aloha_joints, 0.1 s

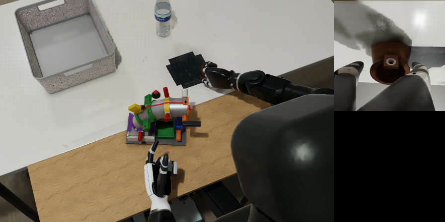R joints -61 -42 80 34 -99 -4 -11, 624 -246 32, 74 -5 -68, 3 100 -4, 70, tips -18 27 218, -12 110 212, -21 60 145, -42 70 137, -64 81 133. L joints 5 5 -29 -34 -45 8 30, 345 54 206, 60 -32 73, 77 1 -63, 79, tips 21 64 187, 14 161 182, 26 99 132, 45 106 120, 66 117 112. Camera -4 184 1107, 44 -18 -88, -38 -93 0
[0.091, 0.090, -0.505, -0.587, -0.790, 0.142, 0.525, 0.75, 0.021, 0.064, 0.187, 0.014, 0.161, 0.182, 0.026, 0.099, 0.132, 0.045, 0.106, 0.120, 0.066, 0.117, 0.112, -1.072, -0.727, 1.394, 0.588, -1.726, -0.074, -0.185, 0.68, -0.018, 0.027, 0.218, -0.012, 0.110, 0.212, -0.021, 0.060, 0.145, -0.042, 0.070, 0.137, -0.064, 0.081, 0.133]

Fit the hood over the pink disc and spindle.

[0.091, 0.090, -0.505, -0.587, -0.790, 0.142, 0.525, 0.82, 0.021, 0.065, 0.187, 0.014, 0.161, 0.182, 0.026, 0.099, 0.132, 0.045, 0.106, 0.120, 0.066, 0.117, 0.112, -1.081, -0.695, 1.402, 0.660, -1.735, -0.064, -0.241, 0.76, -0.018, 0.027, 0.218, -0.012, 0.110, 0.212, -0.021, 0.060, 0.145, -0.042, 0.070, 0.137, -0.064, 0.081, 0.133]
